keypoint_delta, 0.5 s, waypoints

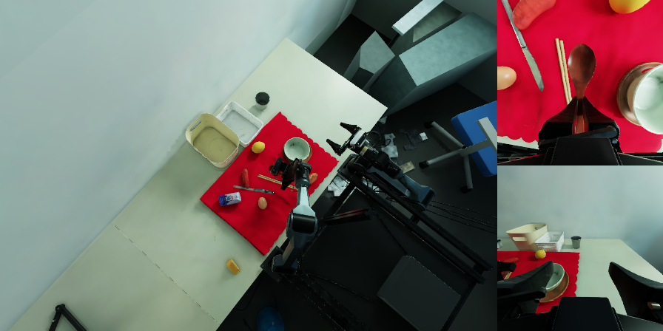R 410 1183 461, -74 19 64, 65 1 76, 100. L 187 1311 288, -17 98 8, 46 1 89, 10. Camera 1376, 1 97 25, 100 -1 0

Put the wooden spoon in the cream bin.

R500500500 L501479500498501489506501506
